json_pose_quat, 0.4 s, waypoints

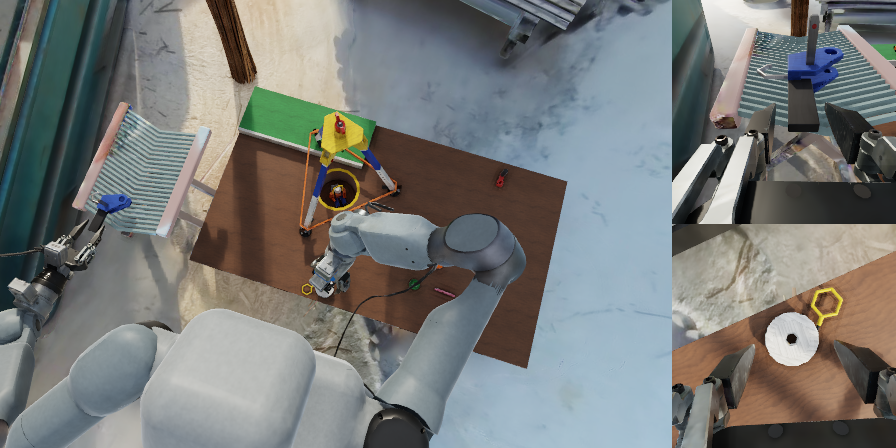R 256 -10 189, -32 12 -94, 35 94 0, 71. L 200 580 356, 94 -4 -34, -4 -100 0, 43. Camera 115 -83 1541, 23 7 -97, 30 -95 0
{"right": {"position": [0.256, -0.010, 0.189], "rotation": [0.172, -0.174, -0.969, -0.029], "gripper": 0.071}, "left": {"position": [0.200, 0.580, 0.356], "rotation": [0.011, 0.819, -0.019, 0.573], "gripper": 0.043}}

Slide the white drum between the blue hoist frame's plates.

{"right": {"position": [0.250, -0.009, 0.165], "rotation": [0.171, -0.174, -0.969, -0.028], "gripper": 0.072}, "left": {"position": [0.224, 0.580, 0.347], "rotation": [0.011, 0.820, -0.018, 0.572], "gripper": 0.044}}
